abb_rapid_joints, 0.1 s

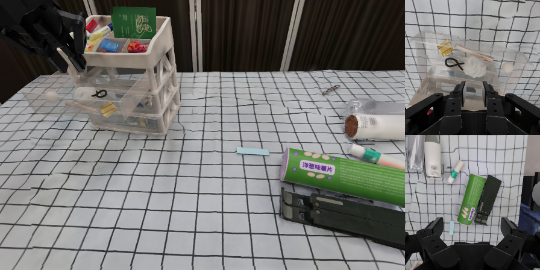R joints -1 -40 0 -153 0 112 45, 332 -252 315, -1 0 -100, -100 1 1, 85. L joints 79 -12 -68 -133 151 211 -14, 439 261 229, 39 0 -92, -1 100 0, 25. Camera 78 27 378, 74 2 -67, 0 -100 -3
T_ROB_R: MoveAbsJ [-0.7,-40.3,0.4,-152.9,0.4,112.5,45.3], vmax, fine, tool0;
T_ROB_R: g_MoveTo 84.9;
T_ROB_L: MoveAbsJ [79.3,-12.0,-68.1,-132.8,151.0,211.3,-13.8], vmax, fine, tool0;
T_ROB_L: g_MoveTo 25.0;

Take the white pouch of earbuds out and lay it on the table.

T_ROB_L: MoveAbsJ [90.6,-11.2,-80.3,-131.4,153.2,211.5,-16.8], vmax, fine, tool0;
T_ROB_L: g_MoveTo 65.1;
